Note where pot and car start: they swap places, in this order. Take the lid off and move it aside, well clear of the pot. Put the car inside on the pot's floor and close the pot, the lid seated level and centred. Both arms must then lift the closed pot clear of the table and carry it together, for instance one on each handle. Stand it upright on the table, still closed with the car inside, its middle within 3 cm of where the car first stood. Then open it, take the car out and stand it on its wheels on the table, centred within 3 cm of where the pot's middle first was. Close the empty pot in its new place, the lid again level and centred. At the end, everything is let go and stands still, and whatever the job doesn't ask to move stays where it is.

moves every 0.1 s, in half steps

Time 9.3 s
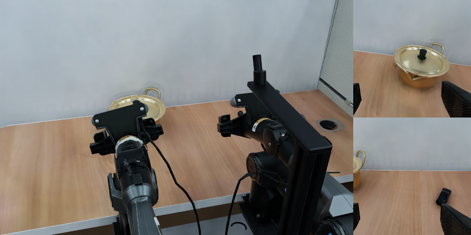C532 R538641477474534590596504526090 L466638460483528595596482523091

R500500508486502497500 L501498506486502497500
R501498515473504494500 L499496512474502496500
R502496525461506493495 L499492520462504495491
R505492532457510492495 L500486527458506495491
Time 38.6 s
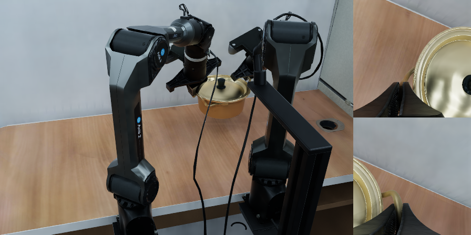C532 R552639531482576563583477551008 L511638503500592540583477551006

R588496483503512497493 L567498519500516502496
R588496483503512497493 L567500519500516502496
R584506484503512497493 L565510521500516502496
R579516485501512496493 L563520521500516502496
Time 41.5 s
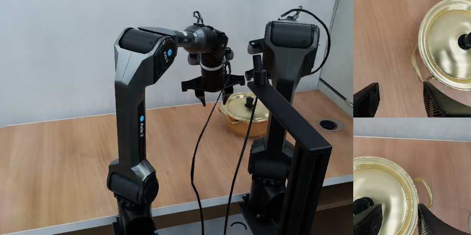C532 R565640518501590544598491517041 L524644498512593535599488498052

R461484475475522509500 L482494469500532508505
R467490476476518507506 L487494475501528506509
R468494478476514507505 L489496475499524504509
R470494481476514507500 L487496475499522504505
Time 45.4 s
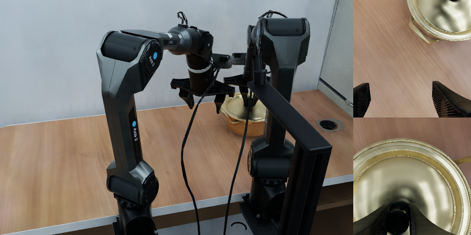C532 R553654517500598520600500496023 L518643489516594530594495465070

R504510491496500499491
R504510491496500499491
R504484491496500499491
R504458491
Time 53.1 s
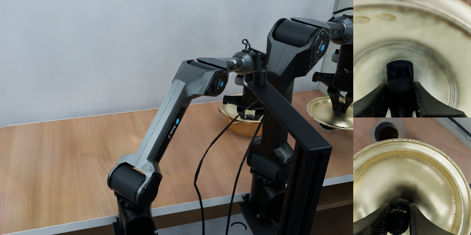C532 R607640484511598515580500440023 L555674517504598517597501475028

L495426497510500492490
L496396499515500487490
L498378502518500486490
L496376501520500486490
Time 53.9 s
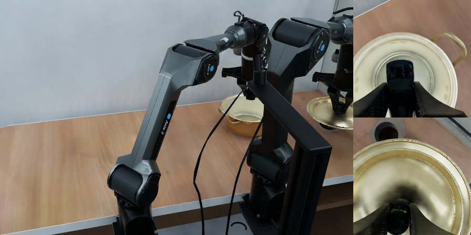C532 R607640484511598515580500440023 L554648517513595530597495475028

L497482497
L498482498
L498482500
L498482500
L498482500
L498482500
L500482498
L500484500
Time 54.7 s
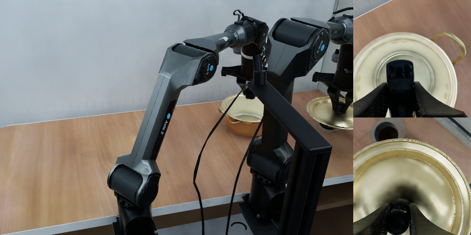C532 R607640484511598515580500440023 L553646517513595530597495475028

L500490500
L500492500
L500494500
L500494500
L500494500
L500494500
L500494500
L500494500
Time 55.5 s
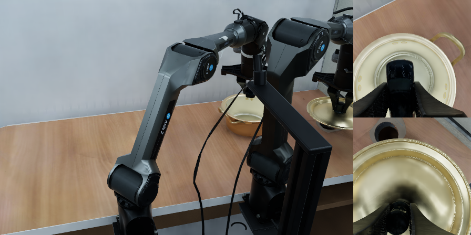C532 R607640484511598515580500440023 L553646517513594530597495475028

hold
hold
hold
L476500499
L449500497
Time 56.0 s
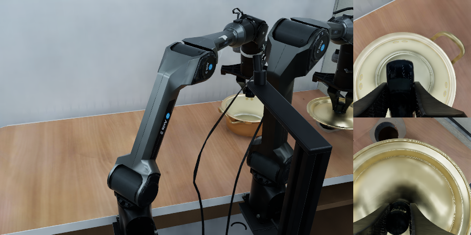C532 R607640484511598515580500440023 L552645516513594530597495475028

L429500496
L418502502
L416504501
L418504500498500498490
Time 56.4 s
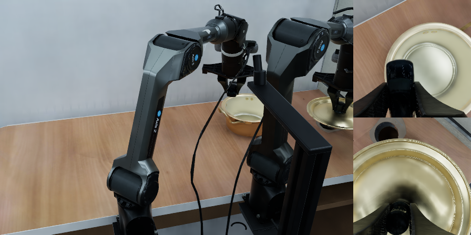C532 R607640484511598515580500440023 L538644516512595531597496475028

L420504498496500499490
L421504496
L419506496496500499490
L419508496496500499490
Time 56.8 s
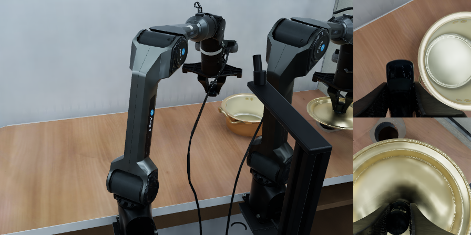C532 R607640484511598515580500440023 L525644515511595529597496475028

L419510496496500501490
L419512496496502501490
R478500514500494500490 L419514496496502501490
R457500527500486500490 L419518496496502501490
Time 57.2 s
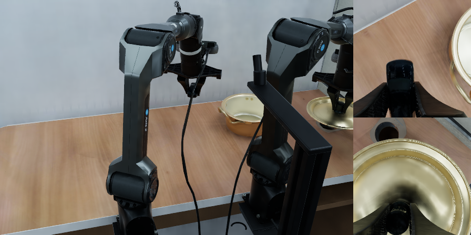C532 R607640484511598515580500440023 L511644514509596526597497475028

R436500539502478500490 L421522496496500501490
R425500542502474500490 L421526496496500499490
R420500543502474500490 L423530495496500499490
R420500545502474500490 L423534495496500499490
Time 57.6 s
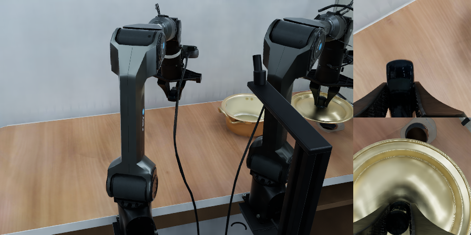C532 R595639492508598517589500454023 L495648513508597523597498475028

R420502545502474500490 L425538497496500501490
R420502543502476500490 L427540498496500501490
R420502543502476500490 L427542498
R422500544502476500490 L427548496496500501490
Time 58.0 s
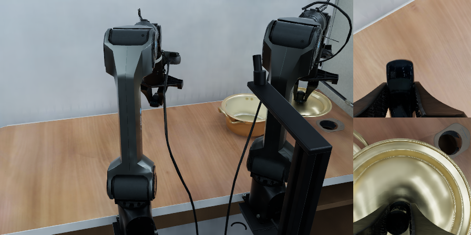C532 R583639499505598519595501469023 L482652512506597521597499475028

R422500546502474500490 L433558495494500501490
R423500548502474500490 L437568496494500501490
R423500550502474500490 L449582497494500501490
R423502550502476500490 L462592497494500499490
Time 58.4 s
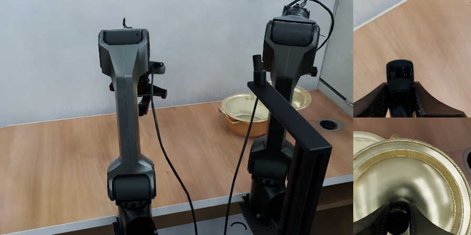C532 R570639506502598520599501484023 L472661511504598519597501475028

R423506550502476502490 L478586497
R423508548502478502490 L490576498
R430526546500486500490 L496560499
R435540543500494500490 L500550500
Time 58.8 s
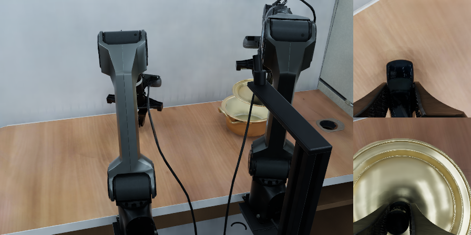C532 R558640513499598520600502496023 L469670511505598519597500474028

R458534531 L500538498498498498531
R481522520 L503528497497498497531
R496510509 L501522494497498497521
R501508504 L501520494
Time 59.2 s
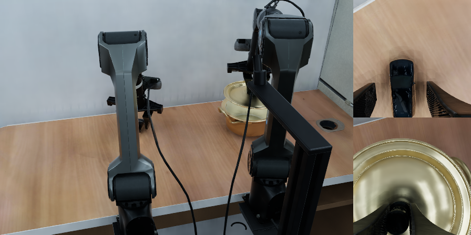C532 R554643516498598520600503496023 L469671512505598519597501474057

R501508504 L501520494
R501506504 L503520495
R501508504 L503520495
R499530506 L502498492
R496552507 L502478490
R497558505 L502452482
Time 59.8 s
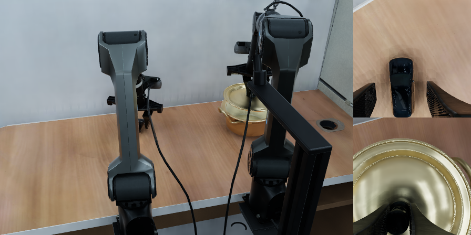C532 R554647516498598520600503496023 L469670511505598518597500474057

R497552503 L503428480
R499532504 L502442484
R499528504 L501444476498496498510
R499528504 L501440467497496497510
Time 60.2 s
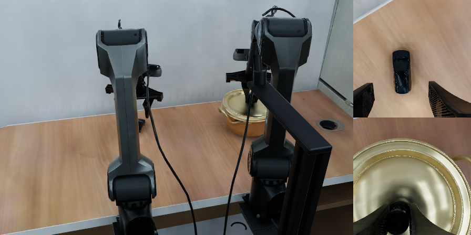C532 R554651516498598520600503495023 L470660509505598519596500473061

R500526502 L501452469497496497505
R500520502 L501456469
R500514502 L503458470
R500512502500500498528 L501472478
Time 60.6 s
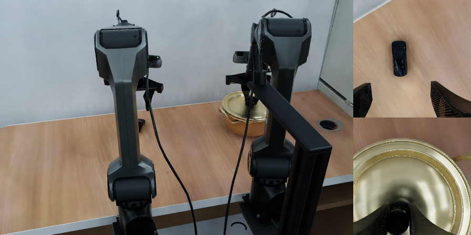C532 R554653516498598521600503495026 L470650504505598519596500474066

R500512500500500498528 L501488486
R500510500500500498520 L499500496
R498512498 L500504498
R498510498 L500504498
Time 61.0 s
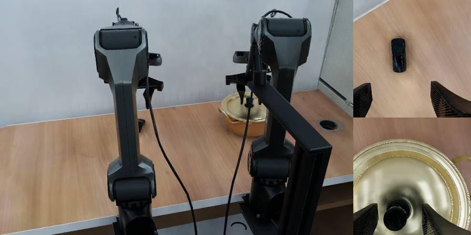C532 R554653517498598521600503495049 L470648503506598518596500474066

R500510498 L500504498
R500510500 L498504498
R499484494500500498507 L498504498
R499458487500500498507
R498438483500500498513
R500434482502500498510
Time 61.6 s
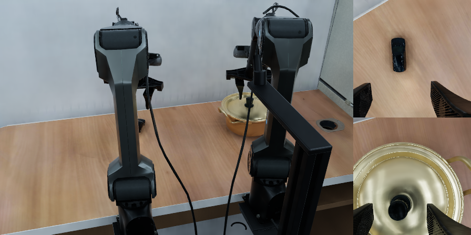C532 R554647516498598522600503495062 L470649503506598518597499474066

R500444482500500498506
R499456485
R499464487
R500472490500500498505
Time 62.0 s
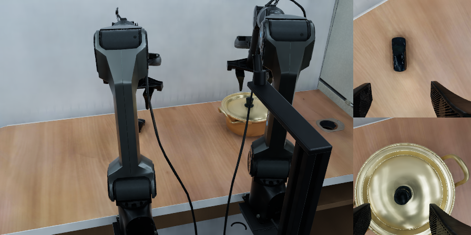C532 R553640514498598522600503496066 L470649503506598518597499475066

R500476490500500498505
R500478492
R500480492
R500480492
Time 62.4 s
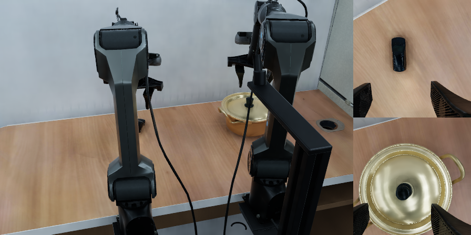C532 R553637513498598522600503496069 L470649503506598518597499475066

R500480492
R499486494
R499490496
R501496496
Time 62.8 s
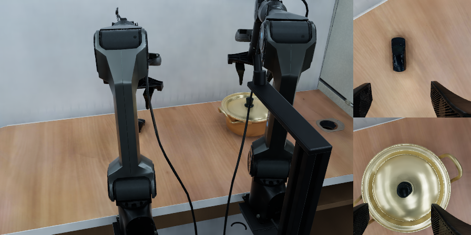C532 R553635512498598522600503496069 L470649503506598518597499475066

R500496498
hold
hold
hold
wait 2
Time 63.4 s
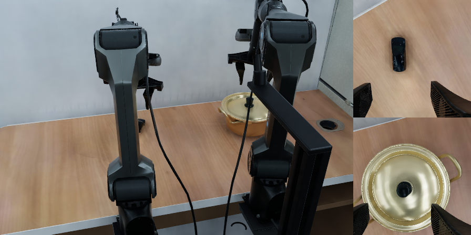C532 R554634512498598522600503496069 L470649503506598518597499475066

hold
hold
hold
hold
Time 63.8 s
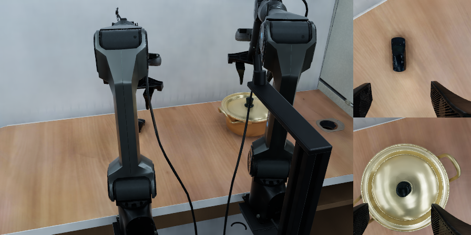C532 R554634512499598522600502495069 L470649503506598518597499475066

hold
hold
hold
hold
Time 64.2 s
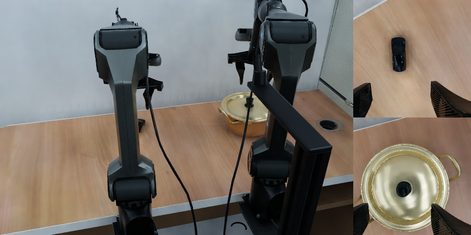C532 R554634512499598522600502495069 L470649503506598518597499475066

hold
hold
hold
hold
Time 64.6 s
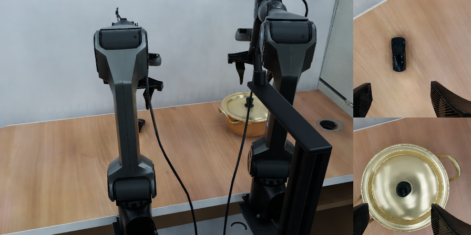C532 R554634512499598522600502495069 L470649503506598518597499475066

hold
hold
hold
hold
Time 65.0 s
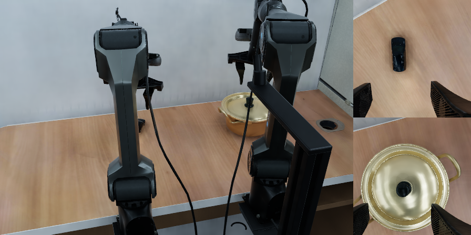C532 R554634512499598522600502495069 L470649503506598518597499475066

done
